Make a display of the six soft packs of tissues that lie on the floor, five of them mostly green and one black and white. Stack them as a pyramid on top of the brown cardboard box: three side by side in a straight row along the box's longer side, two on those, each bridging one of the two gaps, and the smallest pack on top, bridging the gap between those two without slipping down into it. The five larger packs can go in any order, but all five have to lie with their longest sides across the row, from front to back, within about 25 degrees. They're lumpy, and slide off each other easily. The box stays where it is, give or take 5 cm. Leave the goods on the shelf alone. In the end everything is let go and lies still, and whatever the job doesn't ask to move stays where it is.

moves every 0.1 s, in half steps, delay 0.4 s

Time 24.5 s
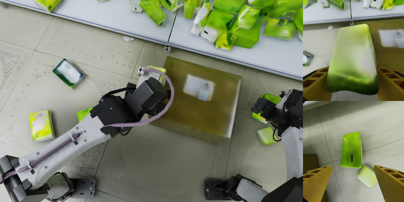C572 R617699304526588540584500445094 L499667310520576562594503466067

L522508506507492497490
L518506501507494497490
L511508502506496499490
L507508505
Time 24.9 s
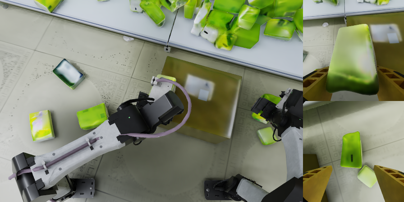C572 R617699304526588540584500445094 L507670305519577561595502467067

L501516506
L499520506
L497520505
L499518504
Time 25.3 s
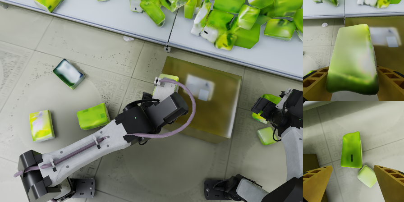C572 R617699304526588540584500445094 L510672306519575563595500470067

L499518504
L498514502
L496510501
L496504501
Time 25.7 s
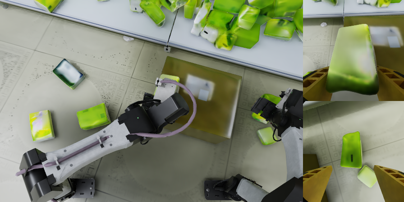C572 R617699304526588540584500445094 L511674307520575563596500470067

L496502501
L496502501
L496502501
L496502501
